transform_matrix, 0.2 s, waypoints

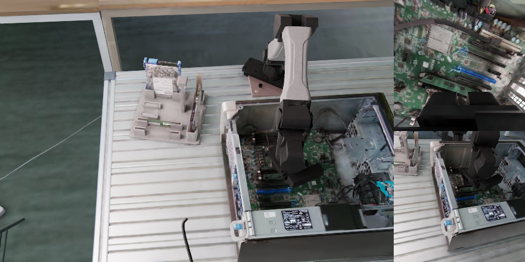R 342 162 46, 6 9 -99, 82 -57 0, 0. Camera 1035 308 1119, -51 -30 -80, -50 86 0
matrix: 0.565 0.823 0.055 0.342 0.818 -0.568 0.088 0.162 0.104 -0.005 -0.995 0.046; gripper: 0.000

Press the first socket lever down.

matrix: 0.572 0.818 0.065 0.334 0.816 -0.575 0.052 0.148 0.080 0.023 -0.997 0.087
